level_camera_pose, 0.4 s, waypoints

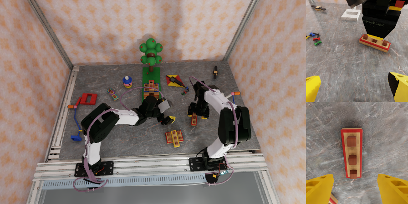R 262 895 447, 0 100 -4, 98 -1 -21, 61. L 103 876 470, 85 44 30, 32 1 -95, 92. Camera 956, 0 85 52, 100 0 0
R565724362500600496598499479061 L526719368585544530532501405092

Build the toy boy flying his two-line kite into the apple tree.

R565731364499600499598501480061 L526719368585544530533501405093
